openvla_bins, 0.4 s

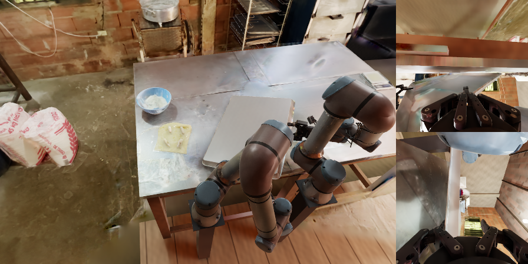R 523 -16 1340, -95 -14 26, -10 -67 -74, 88. L 298 242 1227, -28 -63 72, -96 22 -19, 1. Camera 1167, 0 -64 -76

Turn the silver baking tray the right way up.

127 115 117 130 123 133 188 128 128 128 128 128 128 0
